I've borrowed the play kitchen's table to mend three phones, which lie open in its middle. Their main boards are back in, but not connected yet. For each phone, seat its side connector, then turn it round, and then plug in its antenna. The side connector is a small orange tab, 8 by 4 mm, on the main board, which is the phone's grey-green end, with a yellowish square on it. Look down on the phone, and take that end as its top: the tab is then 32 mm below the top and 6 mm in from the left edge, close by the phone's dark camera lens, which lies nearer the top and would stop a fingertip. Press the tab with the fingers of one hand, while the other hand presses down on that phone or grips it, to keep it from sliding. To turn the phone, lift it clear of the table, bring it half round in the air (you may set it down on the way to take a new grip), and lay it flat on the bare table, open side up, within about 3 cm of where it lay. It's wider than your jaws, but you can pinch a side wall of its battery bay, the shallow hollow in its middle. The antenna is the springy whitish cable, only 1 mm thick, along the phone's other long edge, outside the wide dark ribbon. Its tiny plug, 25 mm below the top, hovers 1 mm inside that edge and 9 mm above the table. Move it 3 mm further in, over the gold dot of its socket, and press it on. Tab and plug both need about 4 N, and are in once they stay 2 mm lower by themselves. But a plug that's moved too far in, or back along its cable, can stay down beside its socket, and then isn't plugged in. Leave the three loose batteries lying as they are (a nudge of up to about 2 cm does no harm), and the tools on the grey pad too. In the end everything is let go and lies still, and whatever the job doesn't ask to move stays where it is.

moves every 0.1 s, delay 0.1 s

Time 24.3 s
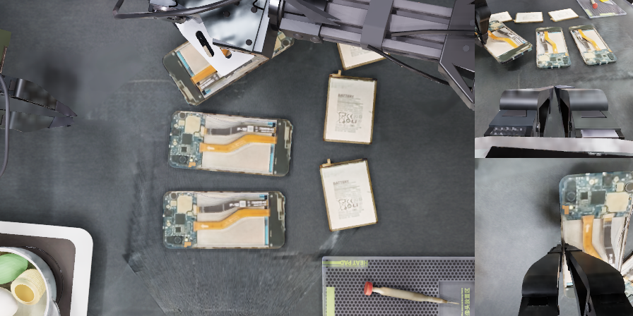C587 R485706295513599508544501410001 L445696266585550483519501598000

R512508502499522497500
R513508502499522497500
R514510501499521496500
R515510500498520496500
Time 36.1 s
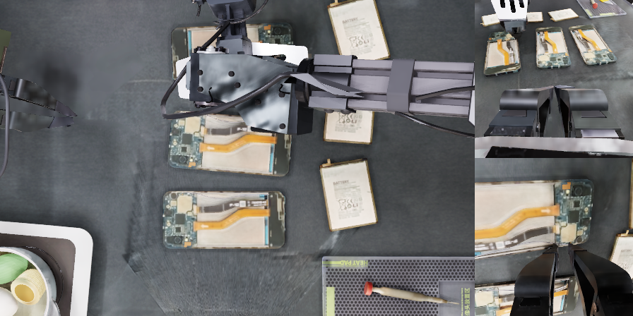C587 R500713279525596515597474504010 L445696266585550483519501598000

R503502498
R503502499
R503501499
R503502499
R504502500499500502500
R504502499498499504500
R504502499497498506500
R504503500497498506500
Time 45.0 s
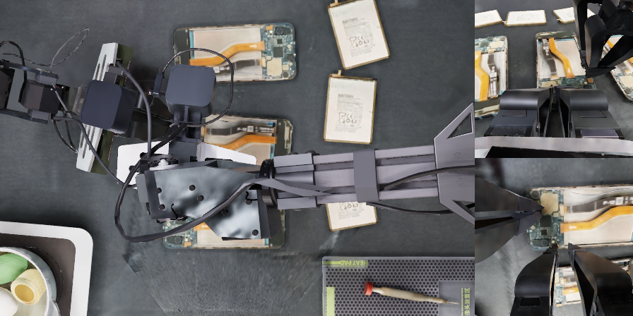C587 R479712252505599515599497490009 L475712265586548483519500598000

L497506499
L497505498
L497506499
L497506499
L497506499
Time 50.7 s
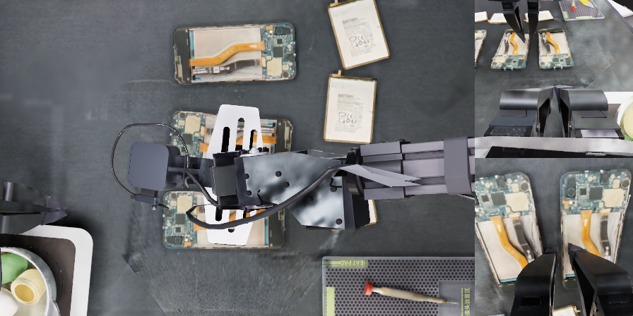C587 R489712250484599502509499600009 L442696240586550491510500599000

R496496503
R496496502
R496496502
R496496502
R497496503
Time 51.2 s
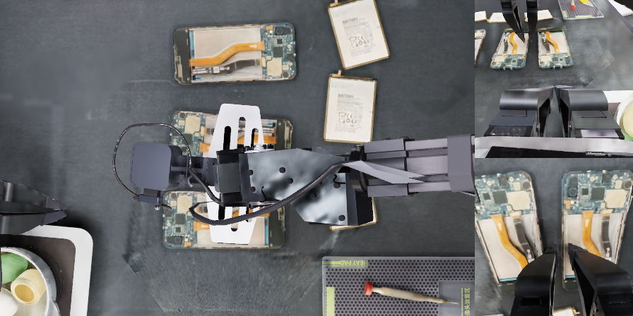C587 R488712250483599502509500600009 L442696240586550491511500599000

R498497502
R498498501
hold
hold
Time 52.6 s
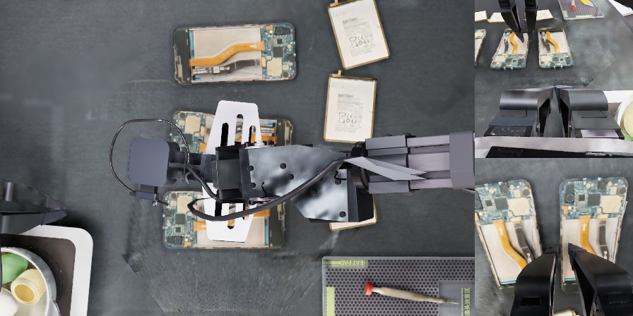C587 R487712251480598501510501600009 L442696240586550491511500599000

R503513500
R504511500
R505511500
R505511500
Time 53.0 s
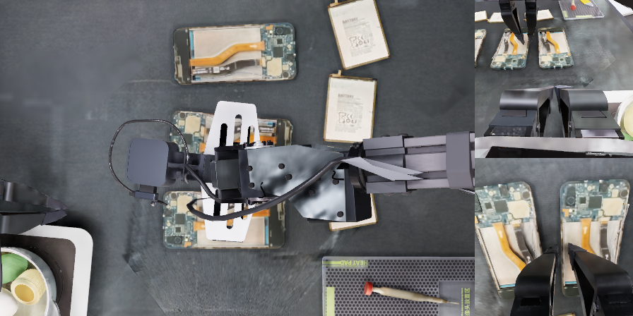C587 R486712251480598501510501600009 L442696240586550491511500599000

R505511500
R504507500
R503504500
R502503499
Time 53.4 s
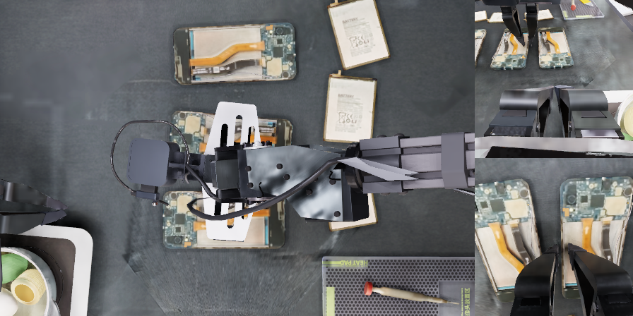C587 R487714251481598501510500600009 L442696240586550491511500599000

R502502500
hold
hold
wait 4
R500500500500500500491
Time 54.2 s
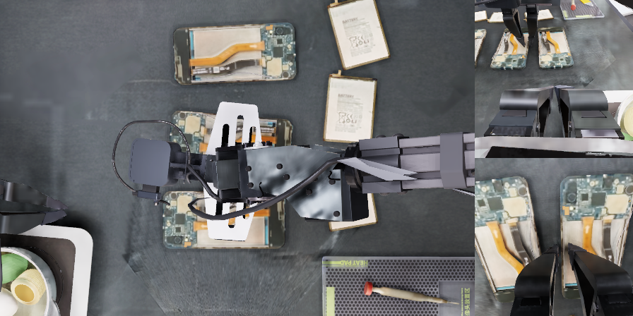C587 R488715251482598501510500600009 L442696240586550491511500599000

R500500500500500500491
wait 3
R500494500
R500487500
R499481500
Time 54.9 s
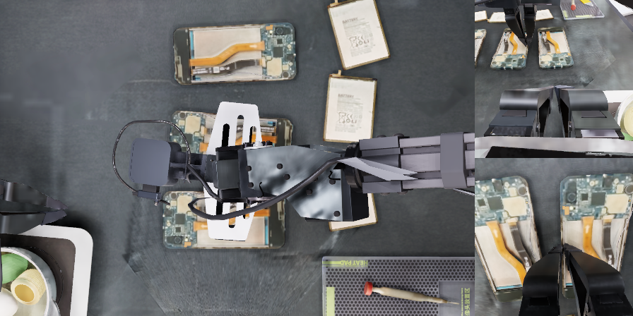C587 R488714251483599502510500600000 L442696240586550491511500599000

R497477500
R493477500
R492482499500500503500
R493487499499500503500
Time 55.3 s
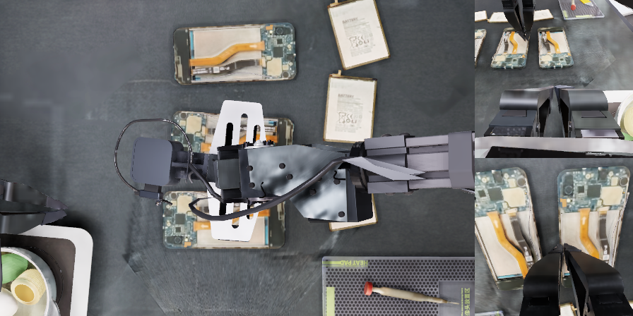C587 R490712251485599502510500600000 L442696240586550491511500599000

R493488499499500503500
R492488500500500504500
R492488500500500504500
R494491500
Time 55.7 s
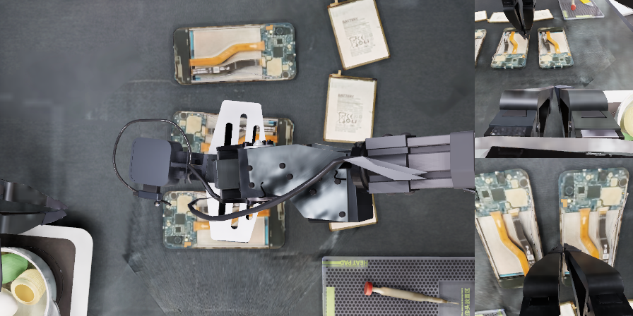C587 R489710251484599501510500600000 L442696240586550491511500599000

R496494500
R498498500
hold
hold
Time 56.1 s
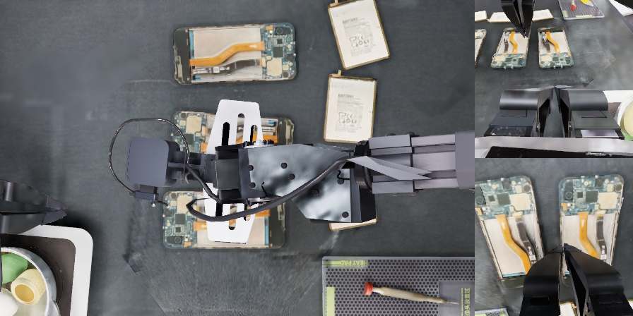C587 R488709251482598501510501600000 L442696240586550491511500599000

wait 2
R500499500500499500514
R501498501500499500509
R501501501500499500506
R502506501
R503509501
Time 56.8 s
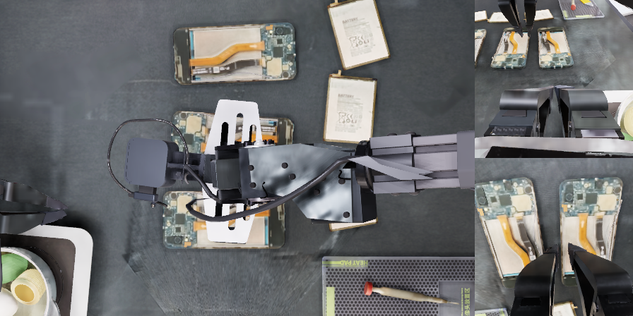C587 R487708251481598501509501600009 L442696240586550491511500599000

R504512501
R506511501
R507511501500499497500
R507511501500499497500
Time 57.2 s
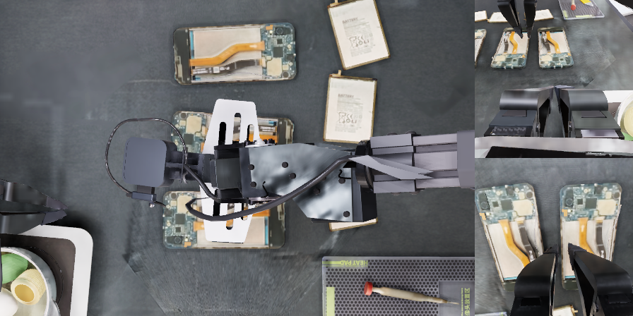C587 R486708251479598501509501600009 L442696240586550491511500599000

R507511501500500497500
R507511502500500497500
R508511502500500496500
R506509501
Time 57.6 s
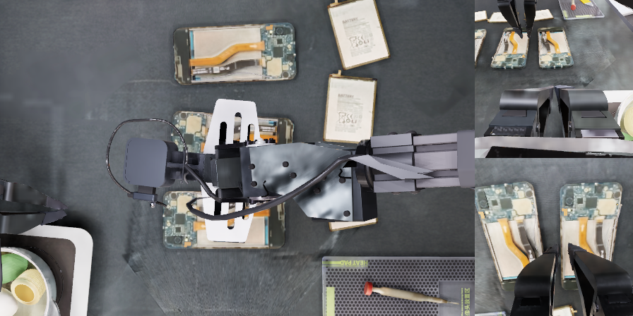C587 R487709251480598501508501600009 L442696240586550491511500599000

R504506500
R503504499
R502503499
hold
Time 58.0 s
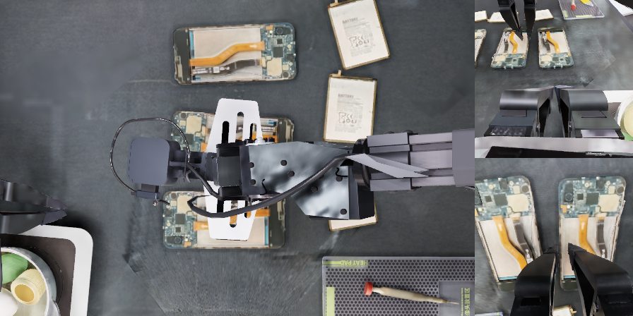C587 R488711251482598501508501600009 L442696240586550491511500599000

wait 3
R500503500
R500506500
R500505500
R499505500
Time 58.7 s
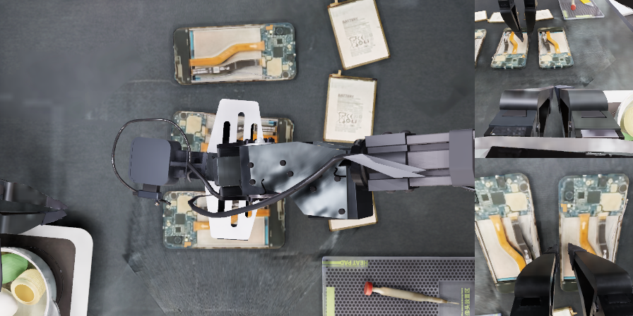C587 R488712251483598501508501600009 L442696240586550491511500599000

R499506500
R500508500
R500508500
R500505500
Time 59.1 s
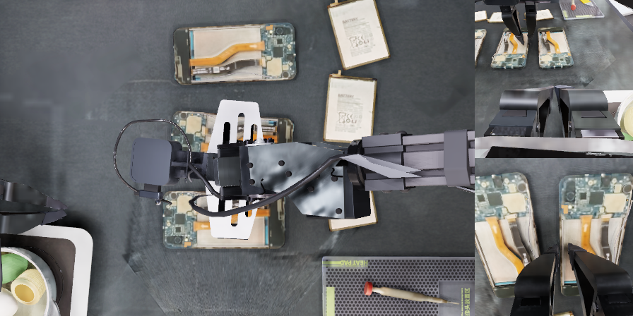C587 R488715251483598501508501600009 L442696240586550491511500599000

R499502500
hold
hold
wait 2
R499500500500500501491
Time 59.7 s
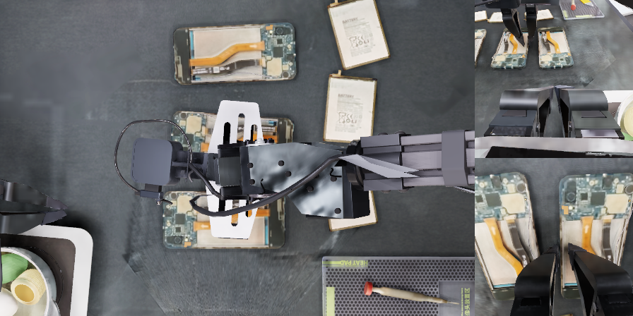C587 R488715251482598501508501600009 L442696240586550491511500599000

R499500499500500501491
R501500500
R501501500
hold
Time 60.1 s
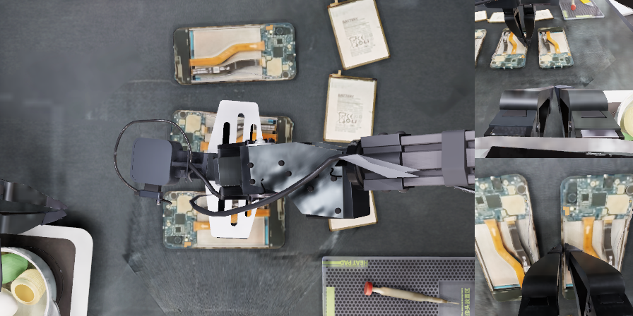C587 R488715251482598501508501600001 L442696240586550491511500599000

R502494500
R501487500
R501482500
R499476499
R496478499
R493481499500500503500
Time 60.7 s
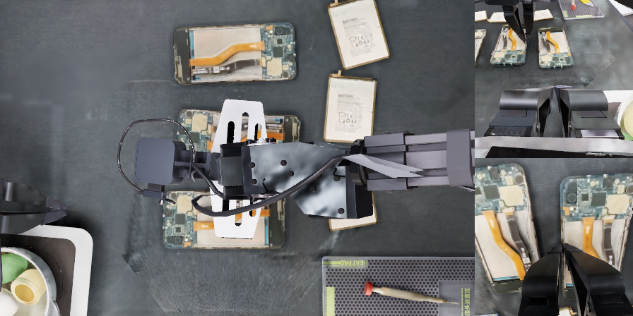C587 R490713251485599501508500600001 L442696240586550491511500599000

R492484499500500503500
R492484499500500504500
R492485499500500504500
R492486499500500504500
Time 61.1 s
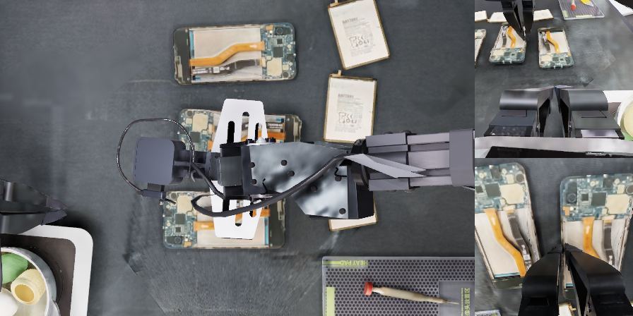C587 R490712251485599501508500600001 L442696240586550491511500599000

R493489499500500503500
R496493499
R498497499
R500499500
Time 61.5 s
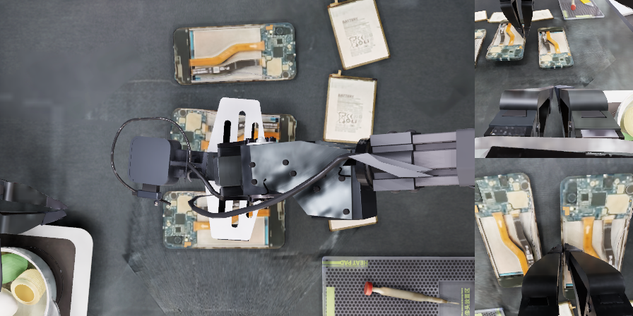C587 R488709251482598501508500600001 L442696240586550491511500599000

R499499499
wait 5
R499501500500508500500
R496501501500516500500
R494501502500520500500
R494503502500520499500
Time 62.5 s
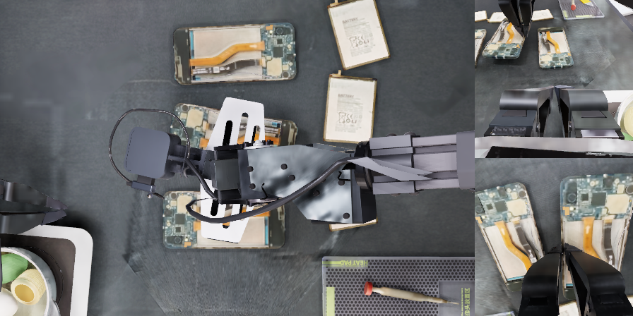C587 R487707251481598504525501597001 L442696240586550491511500599000

R496507503500521498500
R496509504500521498500
R497509504501521498500
R497509505501520497500
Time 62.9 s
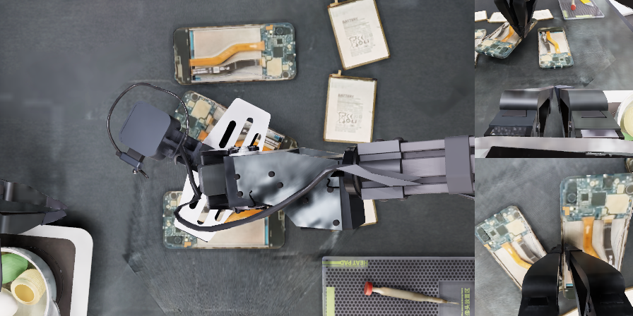C587 R484707252483598508552502586001 L442696240586550491511500599000

R497509505501520497500
R497509505500520498500
R498509505500521498500
R498508507500521498500
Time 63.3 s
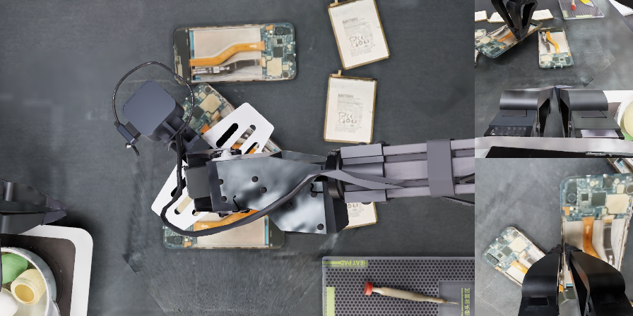C587 R482707253486598511573503568001 L442696240586550491511500599000

R499508508501521497500
R499508509501521498500
R500509510501521498500
R500509511501521497500
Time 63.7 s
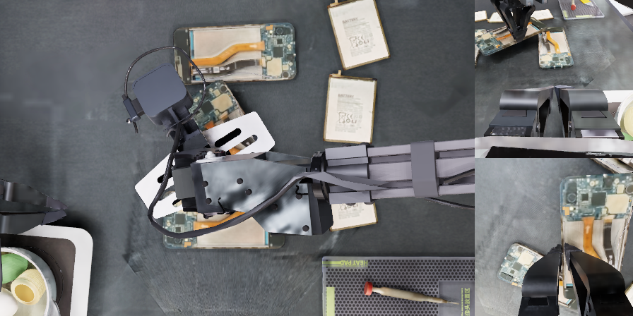C587 R481707254489598514589503546001 L442696240586550491511500599000

R501509512501522497500
R501508513501522497500
R501508514500522498500
R503509515500522497500
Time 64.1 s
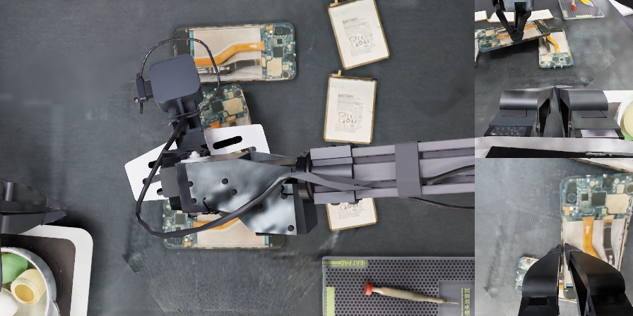C587 R480707255494599516598502521001 L442696240586550491511500599000

R503509515500523497500
R504509513500523497500
R504508513501522497500
R505508513501522497500
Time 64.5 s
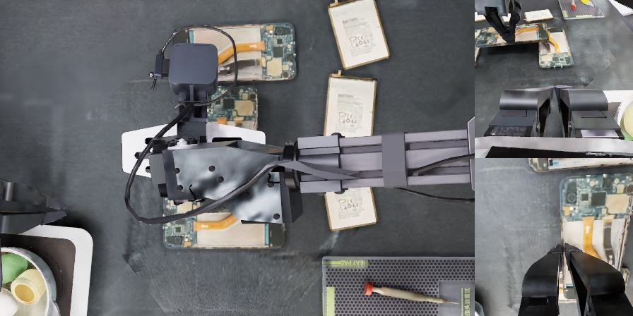C587 R480707258499599516600502492001 L442696240586550491511500599000

R506508513500522498500
R507509514500523497500
R507508514500523497500
R507509513500522497500
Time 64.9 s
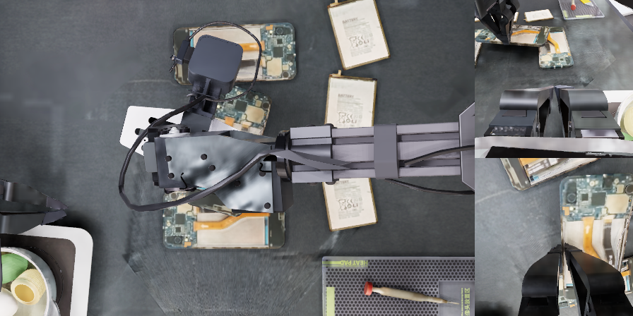C587 R480707260504599516594502465001 L442696240586550491511500599000

R508509512500522497500
R509509512500523497500
R509509511500523497500
R509508511500523497500
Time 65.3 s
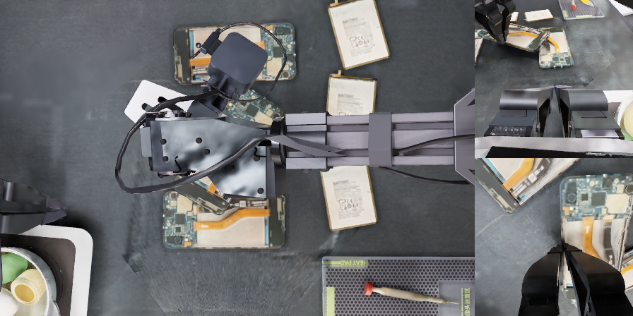C587 R481707263508599514580502440001 L442696240586550491511500599000

R510508510499522497500
R511508510499522497500
R511509510500523497500
R512508509500523497500
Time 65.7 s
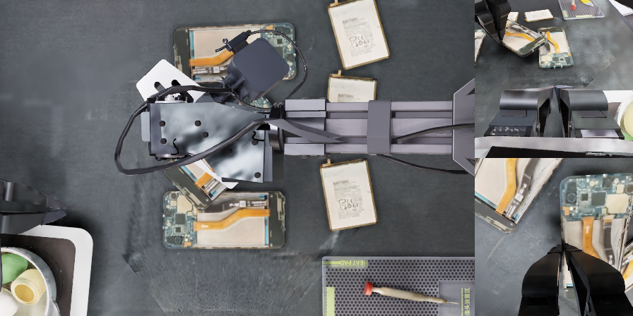C587 R482707265511599510560502420001 L442696240586550491511500599000

R513508508499522496500
R514509507499522496500
R515508507499523496500
R516508506499523496500
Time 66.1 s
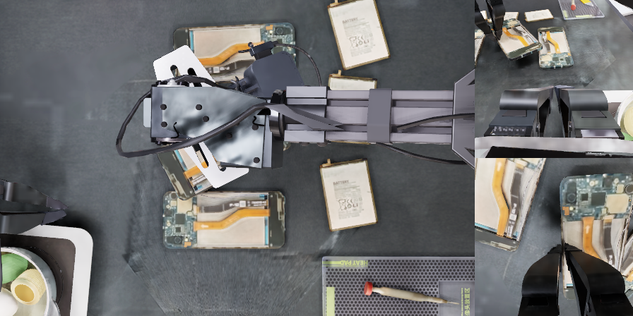C587 R484708266513599506536501407001 L442696240586550491511500599000

R515506505499522497500
R515503505499522497500
R514504504499522498500
R514504504499522498500
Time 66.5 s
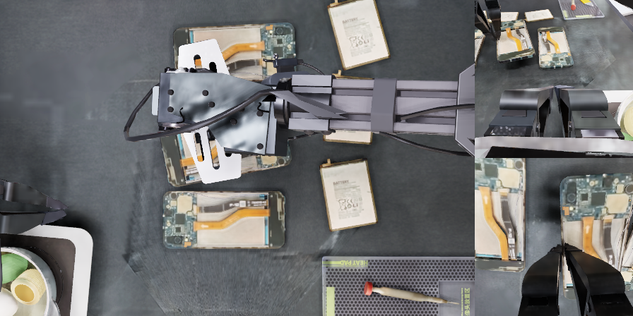C587 R487709266516599502509500400001 L442696240586550491511500599000

R512508504499517498500
R511510504499513498500
R509511504499507498500
R508512504499504497500
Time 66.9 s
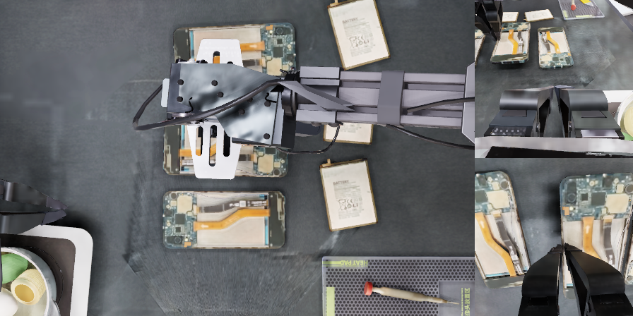C587 R488710267515599499493500400001 L442696240586550491511500599000

R508511503499502497500
R508514503499502497500
R509517503499502497500
R510518503499502496500
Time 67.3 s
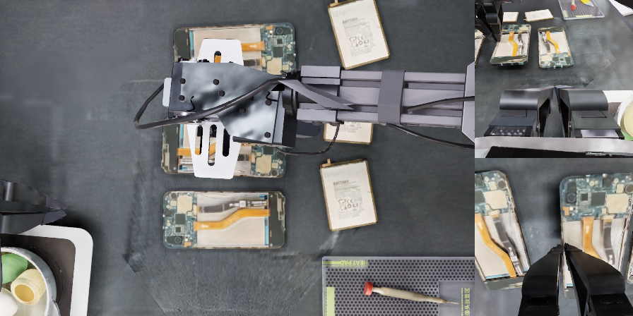C587 R488711267514599499493500400001 L442696240586550491511500599000

R510516503499502496500
R510515503499501495500
R510513503499501495500
R510512503499502495500
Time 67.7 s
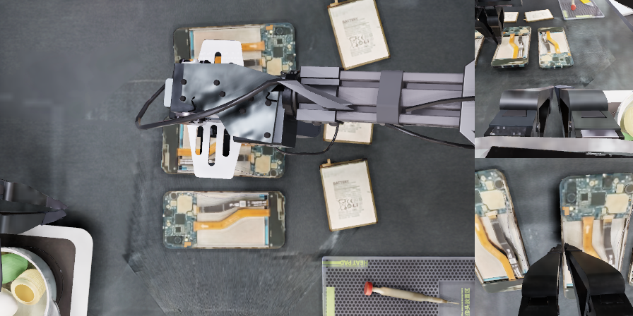C587 R488713267514599499493500400001 L442696240586550491511500599000

R510511503499502496500
R509510503499501496500
R508509503500501497500
R505505502
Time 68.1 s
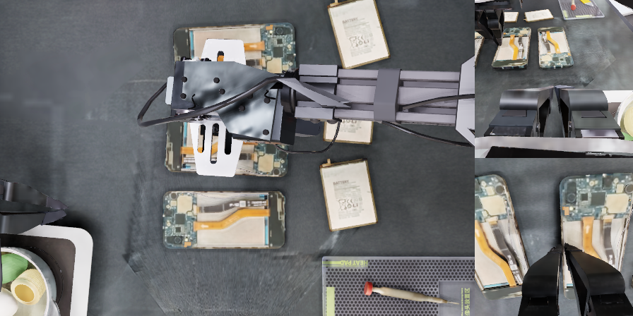C587 R489714267516599498492499400001 L442696240586550491511500599000

R504504500
R502502501
R501502501
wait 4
R500501500500500499514
R500501500500500499509
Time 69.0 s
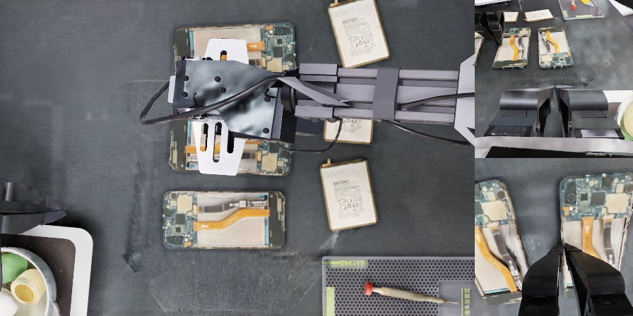C587 R490715268517599498492499400004 L442696240586550491511500599000

R501501499500500499505
R500501497
R500501497
R500501497
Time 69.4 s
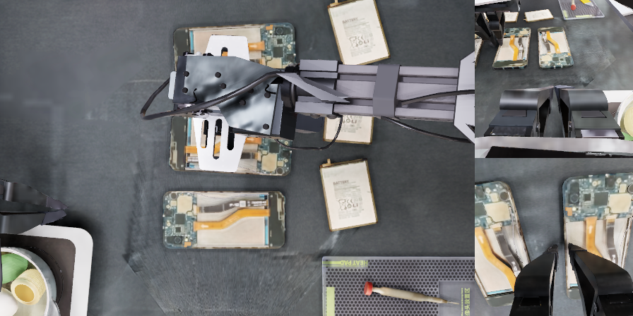C587 R490715268517599498491499400010 L442696240586550491511500599000

R500501497
R500498497
R500494497
R500489498
R498485498
R498482494500496502500
R498480490500492503500
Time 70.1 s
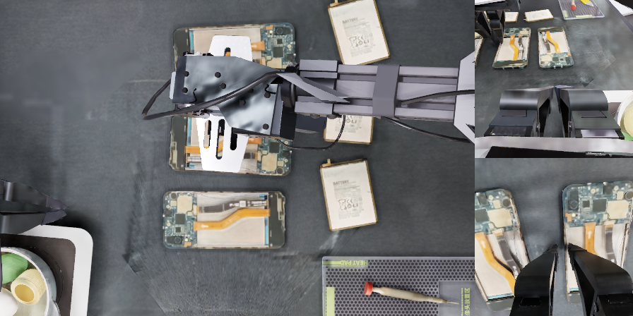C587 R492714268520598497491499400010 L442696240586550491511500599000

R500480483500485503500
R504483475500479502500
R505485469500476502500
R505486469500475503500
